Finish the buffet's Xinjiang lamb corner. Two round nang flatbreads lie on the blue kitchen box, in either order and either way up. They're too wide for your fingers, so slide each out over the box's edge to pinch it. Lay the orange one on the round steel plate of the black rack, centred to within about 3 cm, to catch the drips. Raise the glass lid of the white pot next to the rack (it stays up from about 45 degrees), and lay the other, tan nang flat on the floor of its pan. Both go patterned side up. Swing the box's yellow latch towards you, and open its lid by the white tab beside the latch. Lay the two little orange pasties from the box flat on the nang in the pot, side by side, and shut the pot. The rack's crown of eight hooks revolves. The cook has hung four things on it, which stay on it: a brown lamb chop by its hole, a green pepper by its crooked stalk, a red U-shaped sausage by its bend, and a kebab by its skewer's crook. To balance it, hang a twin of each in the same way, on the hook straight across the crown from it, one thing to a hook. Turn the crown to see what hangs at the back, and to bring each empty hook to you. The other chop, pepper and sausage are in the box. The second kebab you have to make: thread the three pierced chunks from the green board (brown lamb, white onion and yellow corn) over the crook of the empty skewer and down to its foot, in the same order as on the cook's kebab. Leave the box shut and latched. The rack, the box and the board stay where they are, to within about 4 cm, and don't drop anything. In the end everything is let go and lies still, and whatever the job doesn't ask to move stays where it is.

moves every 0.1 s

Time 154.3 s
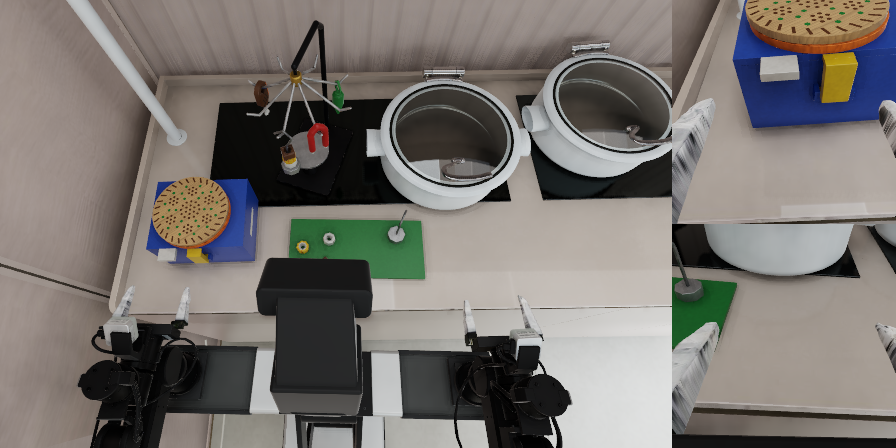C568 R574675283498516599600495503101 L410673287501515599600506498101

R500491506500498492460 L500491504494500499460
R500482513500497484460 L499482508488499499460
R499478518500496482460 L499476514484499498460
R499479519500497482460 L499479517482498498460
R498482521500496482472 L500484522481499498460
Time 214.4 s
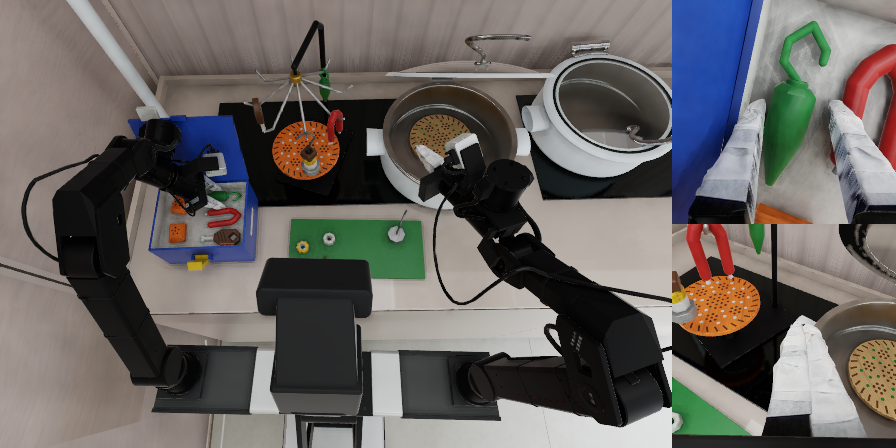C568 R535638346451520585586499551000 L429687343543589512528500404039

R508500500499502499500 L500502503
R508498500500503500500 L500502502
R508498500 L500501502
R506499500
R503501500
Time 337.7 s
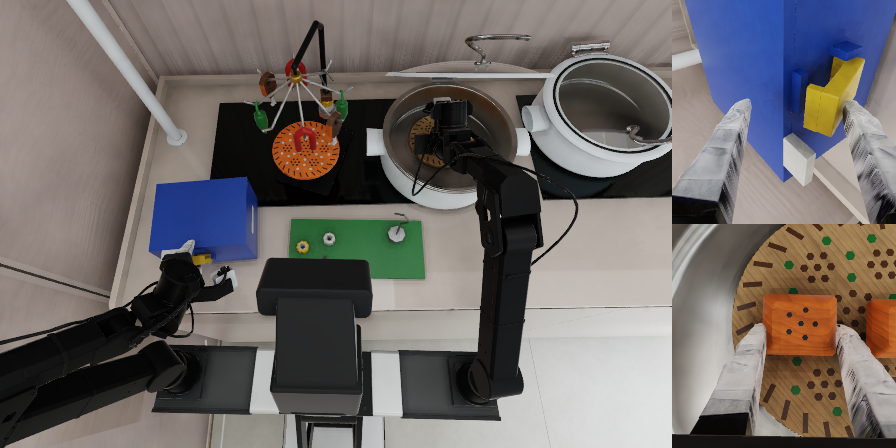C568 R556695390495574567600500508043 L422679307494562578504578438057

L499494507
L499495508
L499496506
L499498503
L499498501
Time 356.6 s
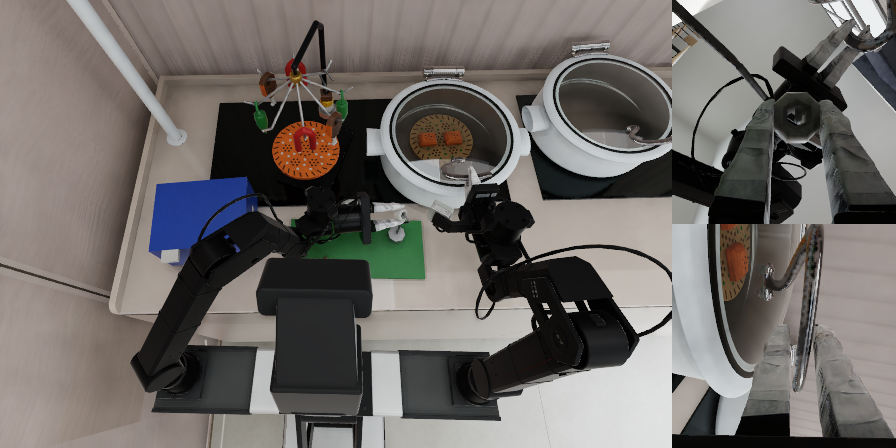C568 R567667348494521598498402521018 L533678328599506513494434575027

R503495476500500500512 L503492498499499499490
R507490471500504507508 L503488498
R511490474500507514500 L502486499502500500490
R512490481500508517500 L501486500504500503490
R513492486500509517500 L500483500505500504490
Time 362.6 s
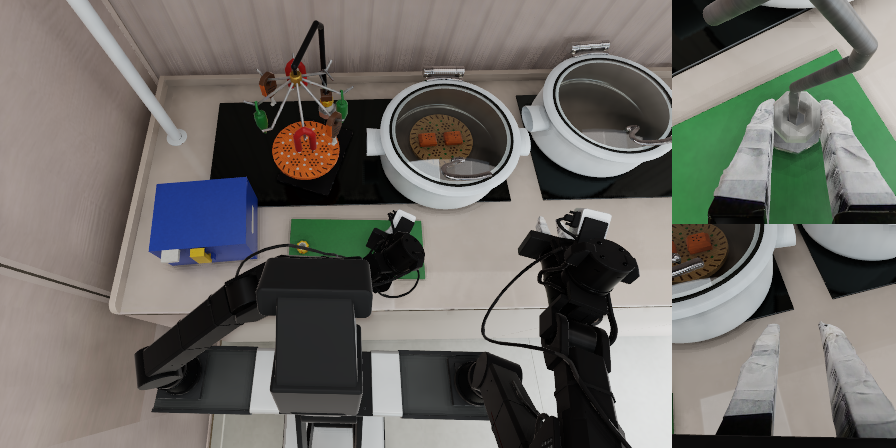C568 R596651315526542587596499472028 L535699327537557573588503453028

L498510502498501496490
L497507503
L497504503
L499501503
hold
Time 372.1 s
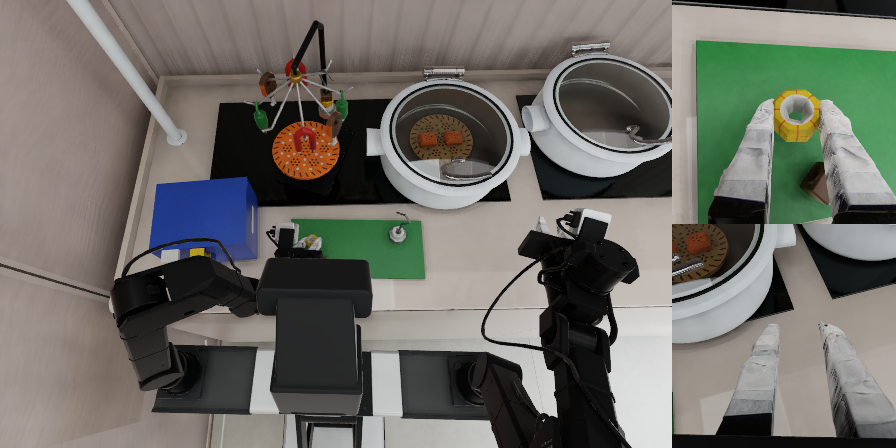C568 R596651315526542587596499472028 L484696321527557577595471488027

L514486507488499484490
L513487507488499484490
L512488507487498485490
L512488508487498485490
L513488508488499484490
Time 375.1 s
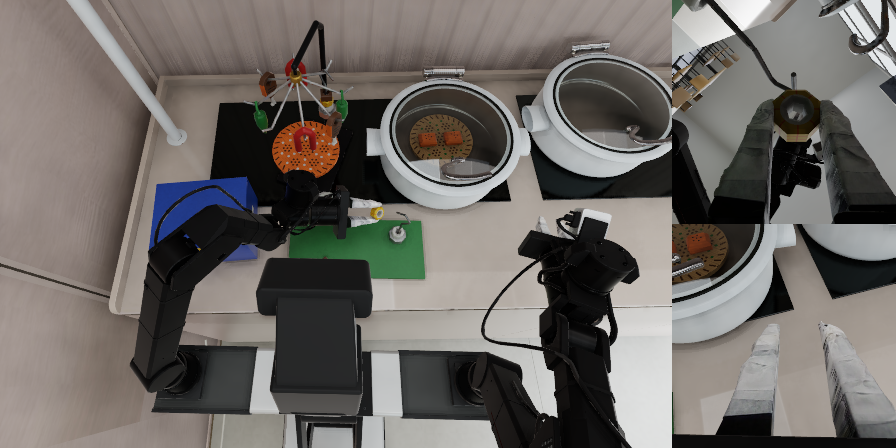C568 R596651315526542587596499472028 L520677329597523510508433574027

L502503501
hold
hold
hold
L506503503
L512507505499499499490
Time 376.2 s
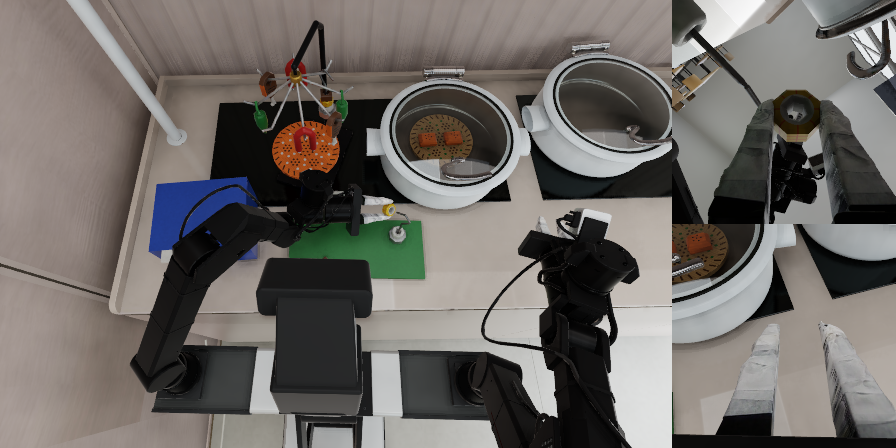C568 R596651315526542587596499472028 L527681333597521511506433574027

L507504498
L507500495
L507496494
L509493492
L509491491
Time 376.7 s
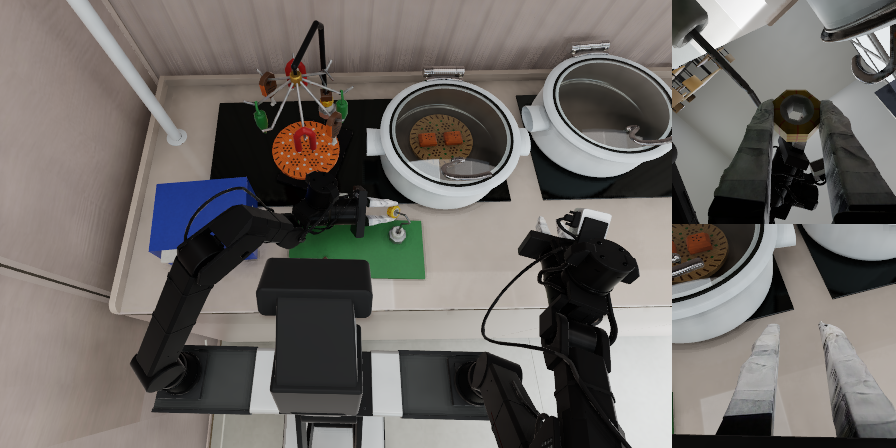C568 R596651315526542587596499472028 L530682332597523512506434575027

L510488490
L510486490
L507488492
L504492495
L502496498
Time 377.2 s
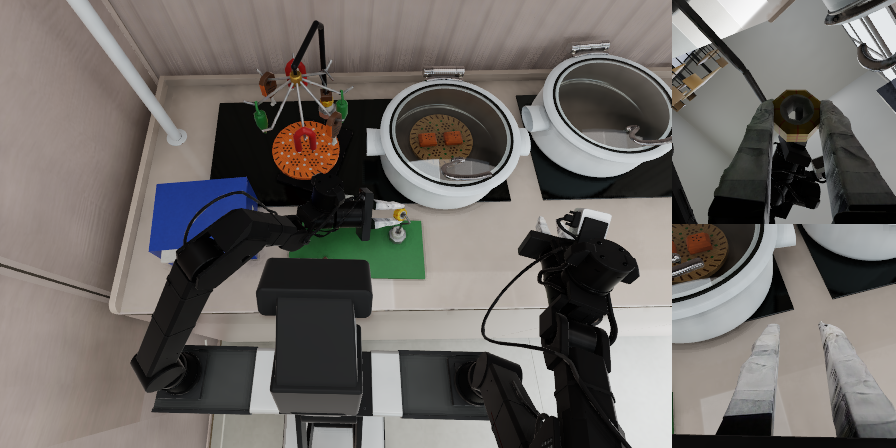C568 R596651315526542587596499472028 L533679329597522511507434575027

L501497499
L501497498
L501497498
L501497498
L500498499
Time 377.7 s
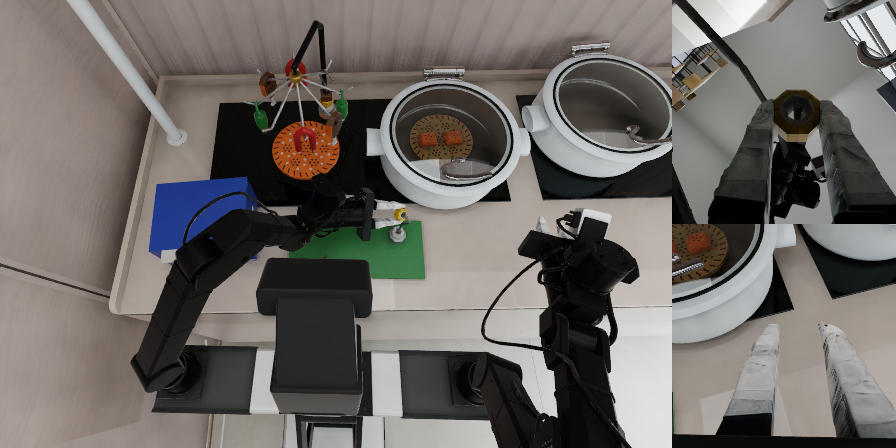C568 R596651315526542587596499472028 L533678329597522511507434575027

hold
hold
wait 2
L501497499500499499490
L503492498
L503489497
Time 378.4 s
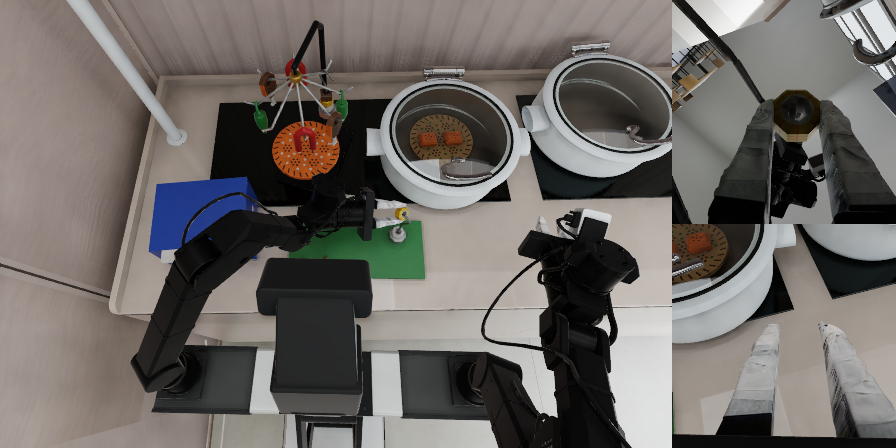C568 R596651315526542587596499472028 L533677329597522512506434575027

L502487497501500500490
L501486500503500502490
L501483500505501502490
L501484500508501504490
L501488500509500506490
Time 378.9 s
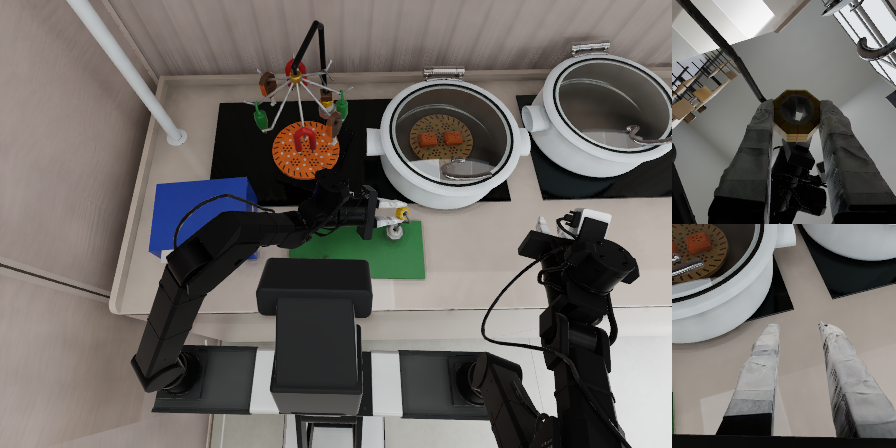C568 R596651315526542587596499472028 L533675328595529513511431572027

L502490499509500507490
L502490499509501507490
L503490499509501507490
L503491500510500507490
L503491499510501507490
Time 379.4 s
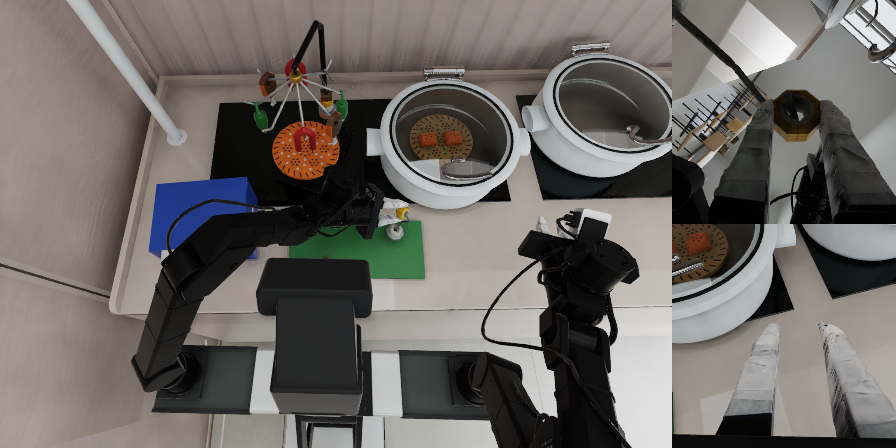C568 R596651315526542587596499472028 L533674328589541519523424561027

L503492498509501507490
L502491499509501507490
L503491499509501507490
L503492499509501507490
L503492499509501507490
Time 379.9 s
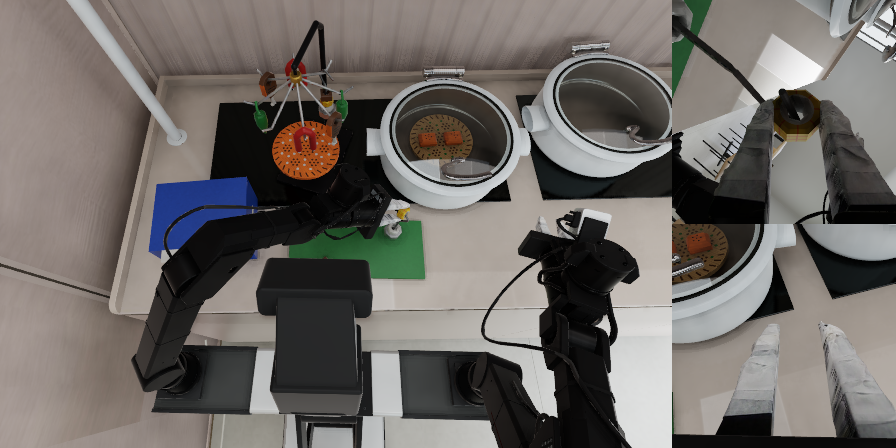C568 R596651315526542587596499472028 L533674328582551525535420549027

L503493498510501509490
L504494498512501511490
L506495497513501512490
L506497497513501513490
L507498496513501513490
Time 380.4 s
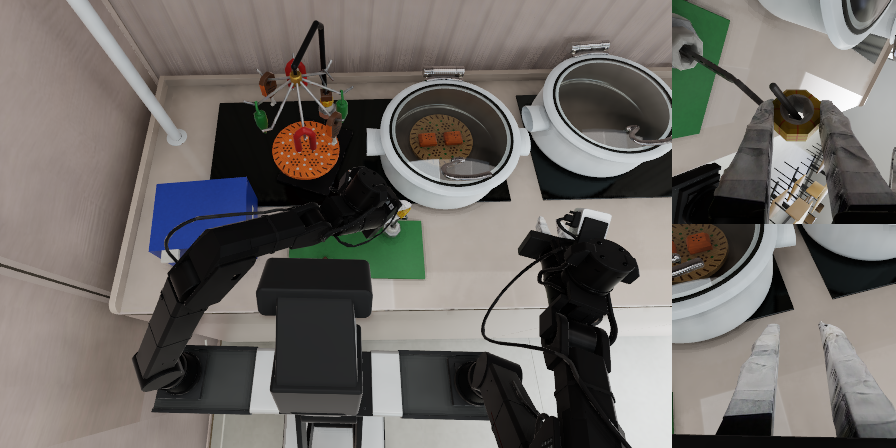C568 R596651315526542587596499472028 L533672328570561538552421531027

L507500496513501514490
L507501495513502514490
L507502496513502514490
L507504496513502513490
L508506495512502512490
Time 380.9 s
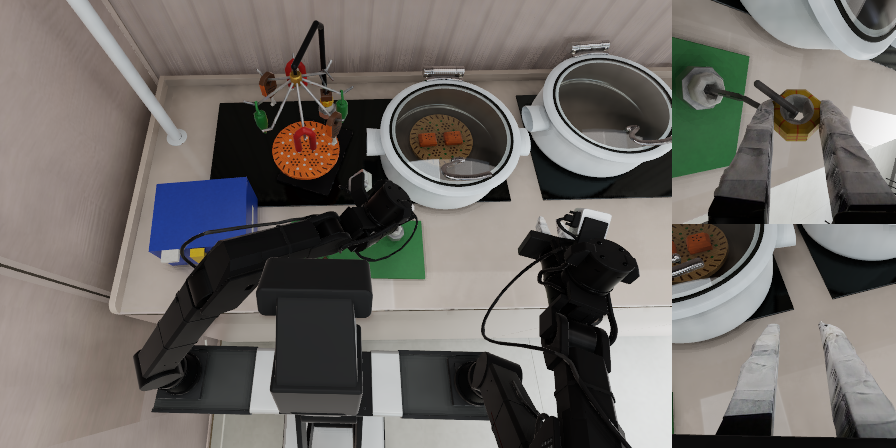C568 R596651315526542587596499472028 L534672328554565553571431513027

L508513495511503509490
L508518495511505506490
L506521494512506506490
L505520493513506508490
L504512494514506509490
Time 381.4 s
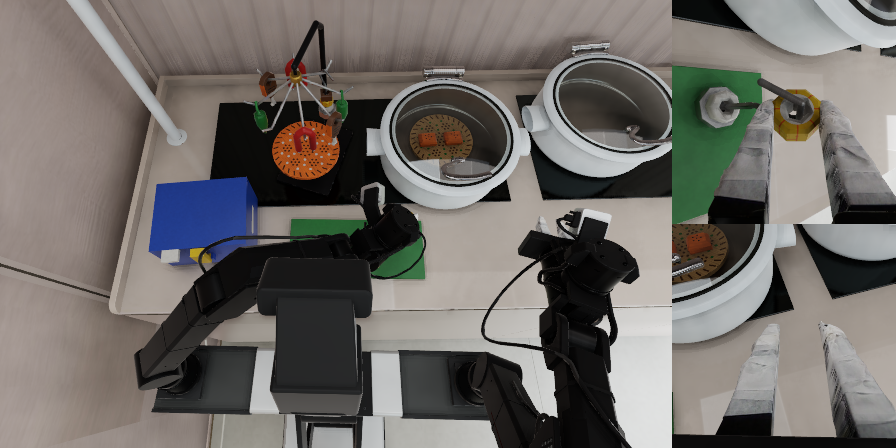C568 R596651315526542587596499472028 L537678326552558563579439491027

L503508496515505511490
L502508497515505512490
L503508496514506512490
L502510496513506513490
L502509497513506513490
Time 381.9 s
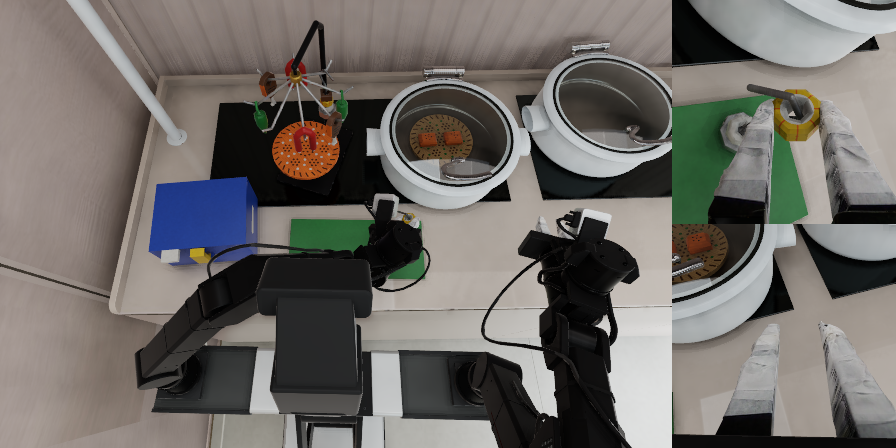C568 R596651315526542587596499472028 L537678326547549573587461470027

L502509498513506513490
L501510498513506514490
L500510498513505515490
L500510498512505514490
L501510498512505514490
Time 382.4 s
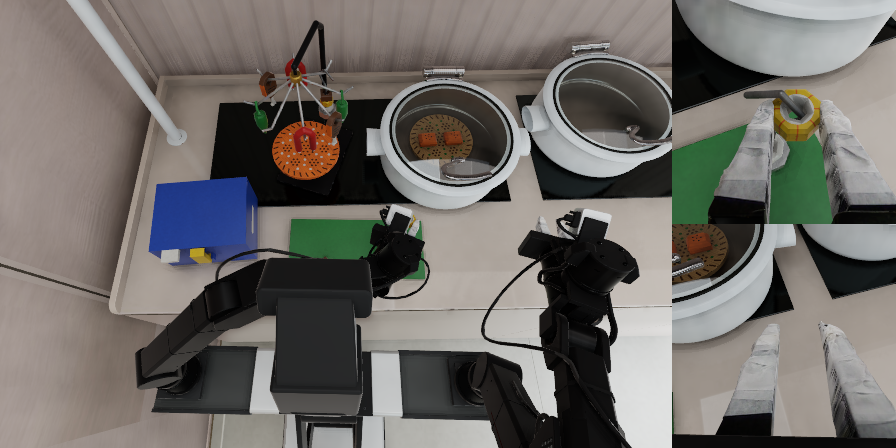C568 R596651315526542587596499472028 L537679326545541580589487456027

L500510499512504515490
L500511499512503516490
L500511499512503516490
L500513499512504516490
L499515500511503516490
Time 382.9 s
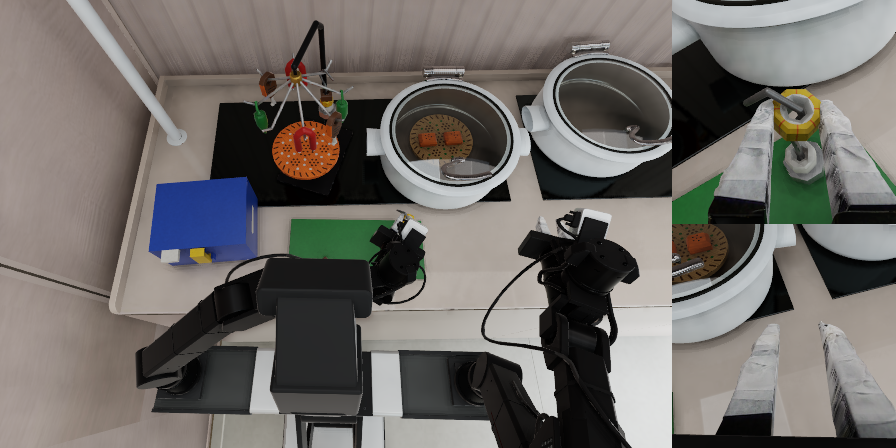C568 R596651315526542587596499472028 L537681326540531586584525452027

L496519502507503511490
L496522503503504507490
L495523503497505501490
L494522505492504496490
L494519506490503492490
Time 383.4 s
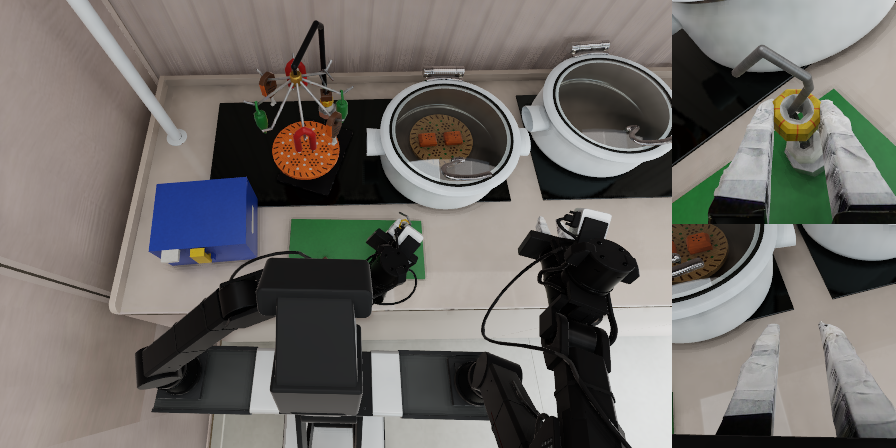C568 R596651315526542587596499472028 L536689326546533582580525445027

L496515505490503491490
L497510504492502493490
L497507503494502494490
L497507502495502494490
L497509503494501494490
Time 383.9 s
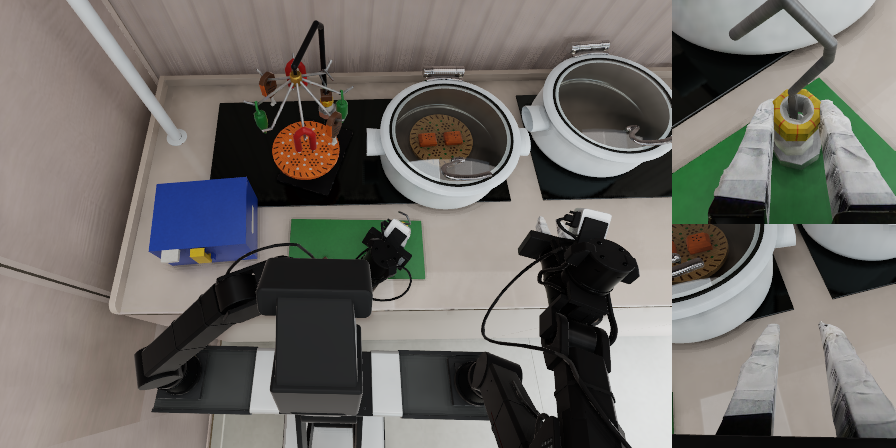C568 R596651315526542587596499472028 L536693327554538575579507440027

L497509503494501494490
L498507503496501496490
L497506503
L498504502
L499503501
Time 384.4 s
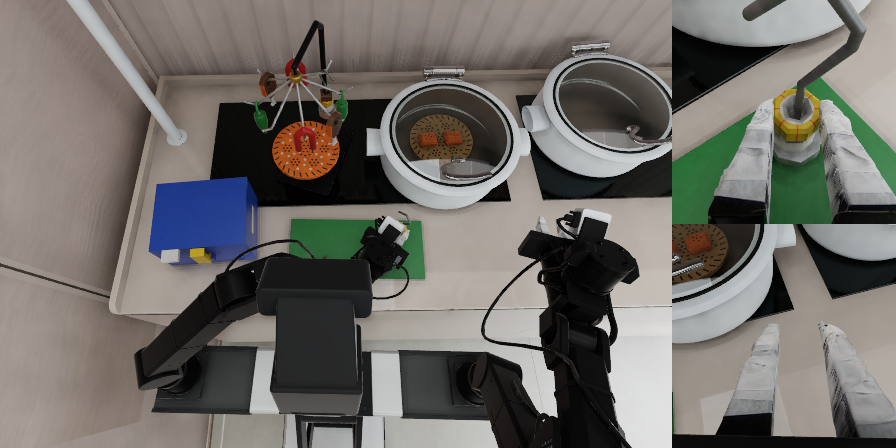C568 R596651315526542587596499472028 L535695327556538573579500439027

L499503501
L499503501
L499502501
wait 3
L500501500500500500516
L500500500500500500516
L500501500500500500512
hold
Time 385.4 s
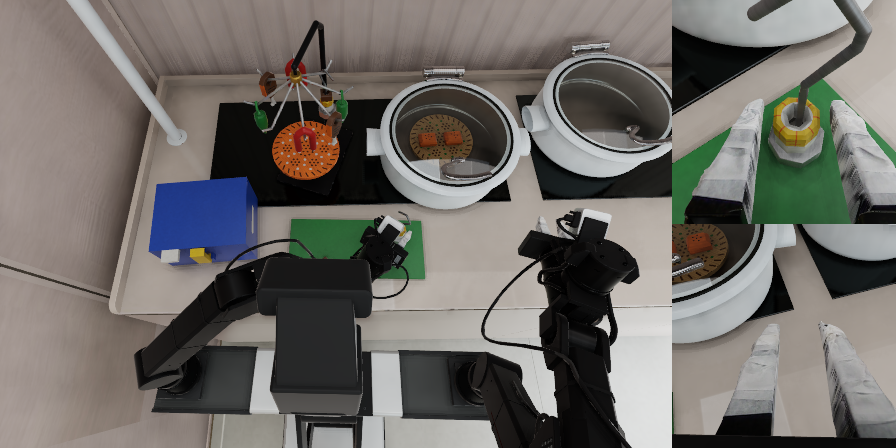C568 R596651315526542587596499472028 L535695327557538573579500439042

hold
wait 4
L494496492
L488493484
L483486477498498499500
L482476474497497498500
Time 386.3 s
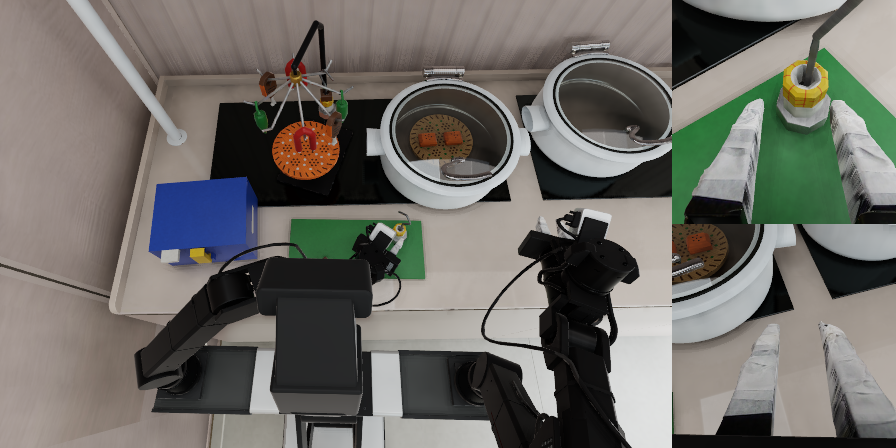C568 R596651315526542587596499472028 L529696322554541573581499441042

L484477479493494498500
L485482487490491497500
L488487493490490497500
L490489495490490498500
L491491496490491498500
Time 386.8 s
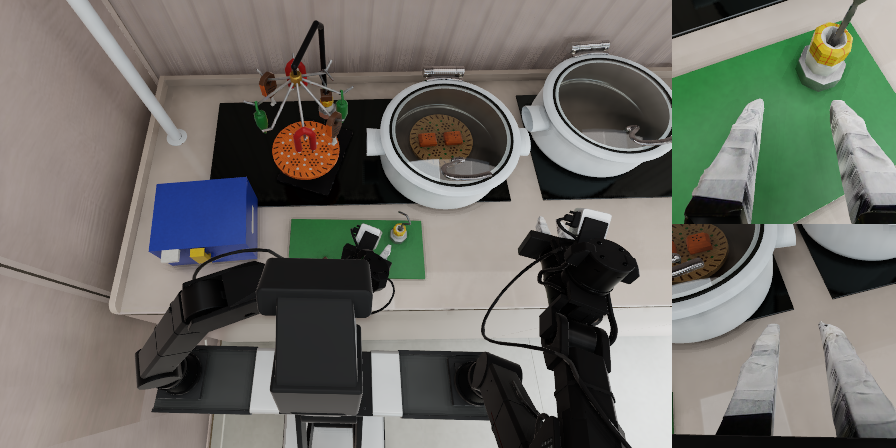C568 R596651315526542587596499472028 L522694318543554572589489455042

L492491496491491498500
L491492497491490498500
L492493497490491498500
L491493497490491498500
L490493497490490498500
